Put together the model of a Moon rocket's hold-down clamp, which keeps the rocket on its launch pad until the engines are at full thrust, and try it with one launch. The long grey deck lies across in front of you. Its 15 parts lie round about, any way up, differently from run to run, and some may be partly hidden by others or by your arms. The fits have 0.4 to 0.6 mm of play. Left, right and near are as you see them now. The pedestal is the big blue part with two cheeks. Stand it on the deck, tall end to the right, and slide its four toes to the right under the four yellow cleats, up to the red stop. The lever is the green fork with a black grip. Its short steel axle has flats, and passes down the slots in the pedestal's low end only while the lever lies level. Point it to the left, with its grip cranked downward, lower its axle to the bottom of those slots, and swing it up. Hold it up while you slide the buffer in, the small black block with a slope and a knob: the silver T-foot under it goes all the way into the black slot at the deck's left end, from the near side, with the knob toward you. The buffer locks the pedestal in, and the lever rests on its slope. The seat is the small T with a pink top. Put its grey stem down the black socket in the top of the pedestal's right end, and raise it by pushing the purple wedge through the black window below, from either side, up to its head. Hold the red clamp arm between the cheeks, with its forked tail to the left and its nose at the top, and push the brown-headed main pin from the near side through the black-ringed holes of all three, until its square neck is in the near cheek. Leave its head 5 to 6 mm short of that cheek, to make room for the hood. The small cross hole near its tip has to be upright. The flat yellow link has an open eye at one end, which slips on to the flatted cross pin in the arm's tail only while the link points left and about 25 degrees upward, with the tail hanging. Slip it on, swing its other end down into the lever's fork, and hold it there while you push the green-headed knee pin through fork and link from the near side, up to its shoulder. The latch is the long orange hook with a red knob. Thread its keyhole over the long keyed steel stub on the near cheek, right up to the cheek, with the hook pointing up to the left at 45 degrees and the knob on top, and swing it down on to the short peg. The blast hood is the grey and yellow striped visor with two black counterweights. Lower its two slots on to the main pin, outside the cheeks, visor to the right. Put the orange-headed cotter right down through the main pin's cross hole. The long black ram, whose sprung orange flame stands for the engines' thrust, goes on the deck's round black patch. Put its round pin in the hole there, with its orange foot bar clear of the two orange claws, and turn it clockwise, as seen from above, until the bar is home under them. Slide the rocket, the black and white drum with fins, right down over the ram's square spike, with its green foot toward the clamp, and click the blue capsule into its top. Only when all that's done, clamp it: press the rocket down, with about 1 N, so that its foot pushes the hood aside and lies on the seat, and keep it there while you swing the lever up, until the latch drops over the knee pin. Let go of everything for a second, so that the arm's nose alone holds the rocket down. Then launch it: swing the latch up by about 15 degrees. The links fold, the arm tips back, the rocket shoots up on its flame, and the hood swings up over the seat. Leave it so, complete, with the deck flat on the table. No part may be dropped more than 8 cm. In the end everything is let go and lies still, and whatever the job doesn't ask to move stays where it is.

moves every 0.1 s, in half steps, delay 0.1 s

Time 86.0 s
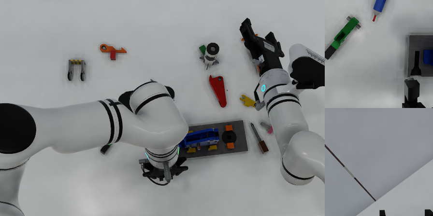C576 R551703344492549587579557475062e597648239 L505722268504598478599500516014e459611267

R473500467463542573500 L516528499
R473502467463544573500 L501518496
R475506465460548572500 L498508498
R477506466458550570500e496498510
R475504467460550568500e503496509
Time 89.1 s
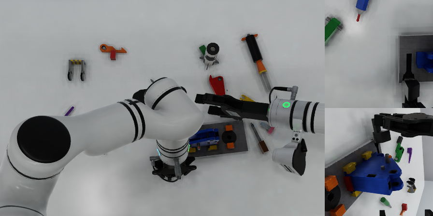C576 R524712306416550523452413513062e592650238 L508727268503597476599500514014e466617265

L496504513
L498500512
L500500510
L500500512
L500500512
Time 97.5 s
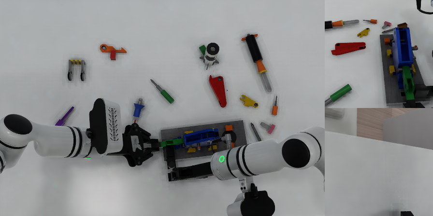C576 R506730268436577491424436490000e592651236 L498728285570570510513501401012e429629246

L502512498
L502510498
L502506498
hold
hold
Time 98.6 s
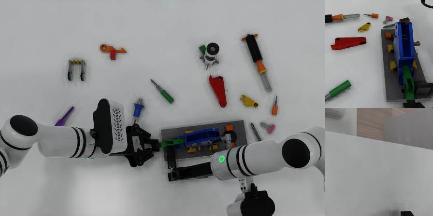C576 R506730268436576491424435490000e592651236 L498730285567574510515500401012e430627248

R504502501 L496492499499502518490
R500500500 L496490499499504516490
L496490499499504516490
L498490500499502516490
Re513488518 L498490502501502516490
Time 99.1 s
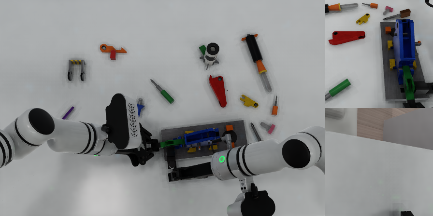C576 R506730268436577491424436490000e593650238 L498728285556582508515499401012e431617255

Re513488520 L498490502499502516490
R504502501 L498490502499502516490
L498490502499502516490
L498490502499502516490
L500490502499502516490
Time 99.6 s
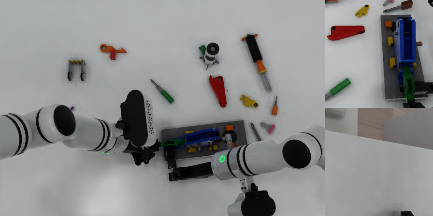C576 R507730268437577491424436490000e595648240 L497726285544589506515499401012e439606263

L502490502499502516490
Re508490515 L502490502499502516490
Re508490515 L502490502499502516490
R504502501 L502490502499502516490
L502490502499502516490
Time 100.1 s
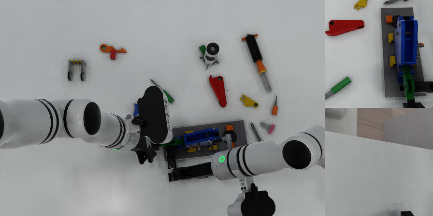C576 R506730268436577491424436490000e596647242 L497724285532595504515500401012e452597268

L502490502499502516490
L502490502497502516490
R500500502 L502490500497502516490
R499500504e503490517 L504490503499502516490
R499500508e501490518 L504490503499502516490
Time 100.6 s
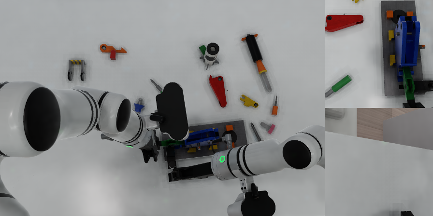C576 R506730268436576491424435490000e596647242 L498722285519598502515499401012e467590270

R503504509 L504492503499502516490
R501502508 L502494502500502514490
R499500508 L502494502498502510490
R496498512 L502496502
R498500514
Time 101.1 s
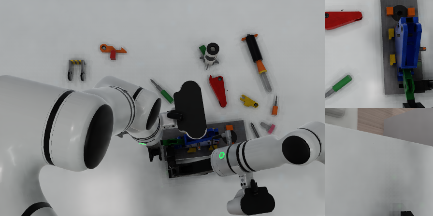C576 R506730270436577491424436490000e596646245 L498720285508600501514500401012e479588268

R497500516
R497500516 L498500500
R496500510
R498500510
R496500512e495490519
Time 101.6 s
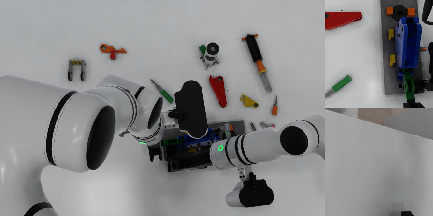C576 R506730273436577491424436490000e594645247 L499720285508600501514500401012e479588268

R496500510e497490518
R503504509
R503502507
R501500506
hold
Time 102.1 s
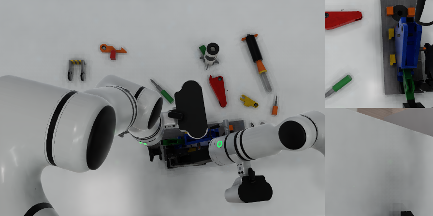C576 R505730275436577491424436490000e594644249 L498720285508600501514500401012e479588268

hold
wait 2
R503490484 L500502500501500496490
R508482467500498500500 L498504500501500492490
R535462473510490500539 L498504500502500490490
R562448494519486497539 L498504500501500492490
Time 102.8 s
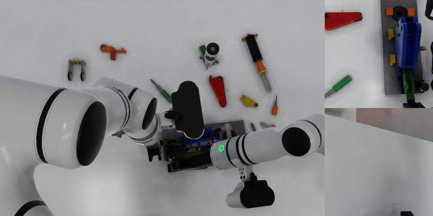C576 R507727272436577491424436489004e598642248 L498720285511599501514500401012e477588268

R593452516529482495532 L500502500501500496514
R606460522536476492512 L500502500500500498508
R616470532540476490500 L502500500500500498506
R612470535542474491500
R615476538544474491500 L498480502
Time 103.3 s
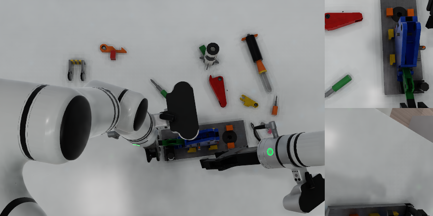C576 R530717278441581503427449456039e618633242 L498721285513599502514500401020e474588269

R615478540544474491500e559464437 L494462499
R617488542544476491500e548472433 L495458503
R612492543546474491500 L498464502
R603502541542478491500 L500480502
R589510539538482492500 L502492500
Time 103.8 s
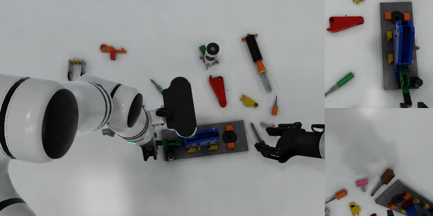C576 R557712288444579522442481421039e630625229 L497714285513599502514500401020e472582268

R562514531527488494500
R543516521519494497500
R517510509508496499500 L504498503
R508506499 L504498503
R499502496
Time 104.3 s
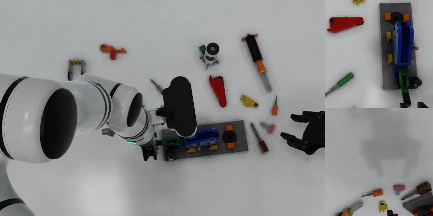C576 R569714295444576533449500414039e630628222 L497713285513599502514500401020e472581268

hold
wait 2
R494526499500500500493
R488550500500500500493
R481566505500500500494
R476570510
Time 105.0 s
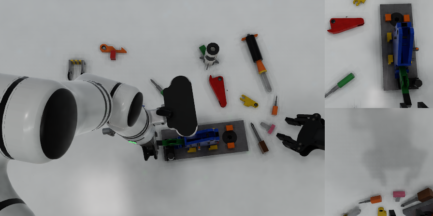C576 R567721295444576532450500414033e627631223 L497713285514599502514500401020e472581268

R476554512
R478536511
R488518508
R495510503
R500504500500500500468
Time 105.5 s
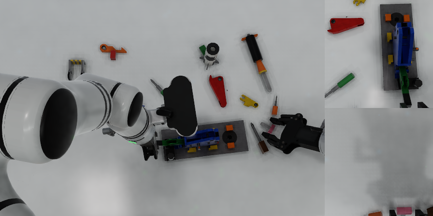C576 R563730297444576532450500414032e620638226 L497713285514599502514500401020e472581268

R500500500500500500468
R502500500500500500480
R502500500500500500480
R502500500500500500480
hold
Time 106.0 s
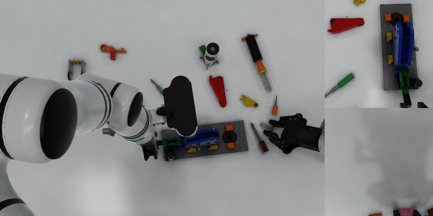C576 R563731297444576532450500414021e621638227 L497713285514599502514500401020e471581268

hold
R500474500498502500490 L510496488497492491500
R498450500 L520492475493484483500
R484440497477522504490 L529496458487472471500
R473448491458542509490 L537498449484464463500
R472462495473526506490 L518502465488476478500
R471470493467532505490 L521506461486472475500
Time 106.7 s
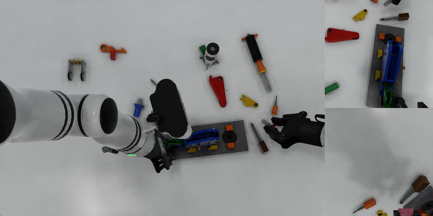C576 R560720297447580529433481428021e626630231 L504712278533594498530488405020e456586268

R469472489444556509490 L543508450484464463500
R453462490439560512490 L541520434477456456500
R459466491439560510490e475496551 L543526434477454456500
R461470491439560510490e470502546 L536530441480460462500
R457472493439562512490 L534532445481466466500
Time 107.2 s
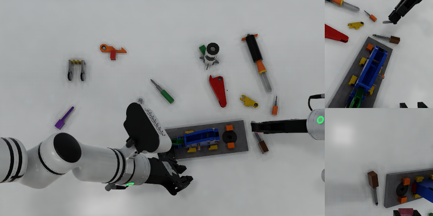C576 R551712294450586512414451489020e624626243 L515714266563578501549462421020e432606259

R459474493437564512490 L525528462486474475500
R461476493437564512490 L517522468489482482500
R460478495437564512490 L511510484493492491500
R461482493437564512490 L504506490
R461484493437564512490
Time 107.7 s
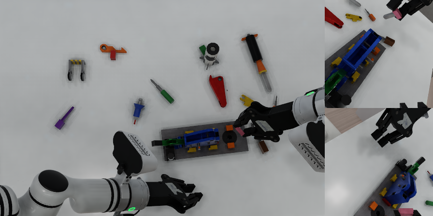C576 R541706292442581495437459566020e617626252 L520719259574567506553448433020e423624244

R461486493437566512490 L503500496
R466492494445558511490
R471498493452548510490e483526491
R485518495471528505490e481528491
R492530497489512502490
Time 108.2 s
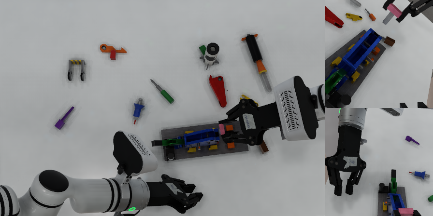C576 R532704290431571490482497598020e612630253 L520719259574567506553447433020e423624244

R498524498
R500510498
hold
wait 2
R502508500501498496490
R502512500503498492490
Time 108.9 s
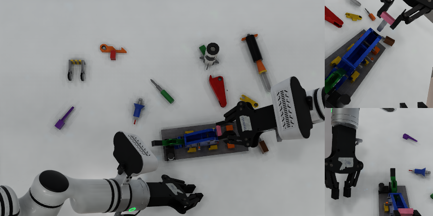C576 R531707290430571490486500599020e610632252 L520719259574567506553447433020e423624244

R498512500
R496510499
R500514500
R502516500
R500512500
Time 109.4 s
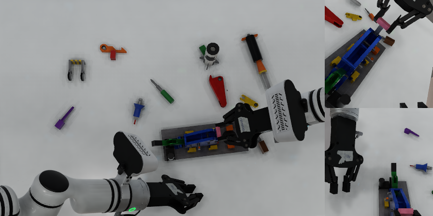C576 R531710290432573491485499599020e610633252 L520719259574567506553447433020e423624244

R500512500
R498514500
R498514500
R498506500
hold
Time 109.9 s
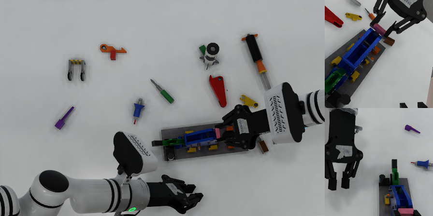C576 R532713290432573491485499599020e608634252 L520719259574567506553447433020e423624244

hold
hold
R500500500500500500514 L476500508503498505509
R500500500500500500508 L453500514505496507509
R500500500500500500506 L420502527508492513507
L401502534510490516500
